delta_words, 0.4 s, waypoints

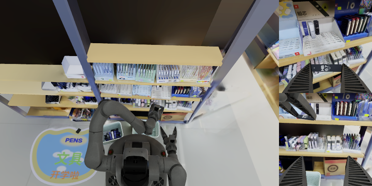R 268 1244 440, 4 37 93, 100 -4 -3, 117. L 180 1148 602, 30 55 78, 92 3 -38, 84. Camera 1783, 1 84 54, 100 -1 0

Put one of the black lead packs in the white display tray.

L right 40 up 41 away 6 tipaway 3 ccw 5 tipright 3 close 25
